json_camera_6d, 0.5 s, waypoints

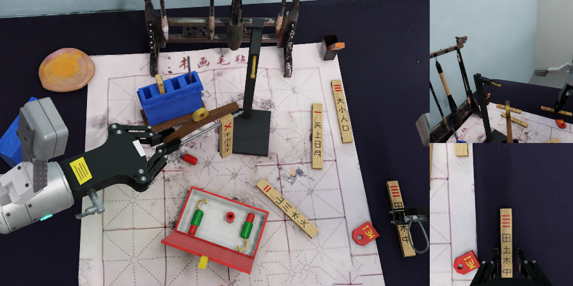R 316 119 803, -2 16 99, 100 -7 3, 26. L -57 -3 622, 84 -35 41, 50 79 -35, 8. Camera 808, 0 -41 -91
{"right": {"position": [0.316, 0.119, 0.803], "rotation": [-0.078, -0.985, 0.157, 0.997, -0.074, 0.033], "gripper": 0.026}, "left": {"position": [-0.057, -0.003, 0.622], "rotation": [0.201, -0.501, -0.842, 0.501, 0.791, -0.352], "gripper": 0.008}}

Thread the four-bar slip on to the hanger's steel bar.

{"right": {"position": [0.314, 0.124, 0.819], "rotation": [-0.078, -0.984, 0.160, 0.997, -0.074, 0.034], "gripper": 0.027}, "left": {"position": [-0.057, -0.003, 0.622], "rotation": [0.202, -0.504, -0.840, 0.503, 0.789, -0.352], "gripper": 0.000}}
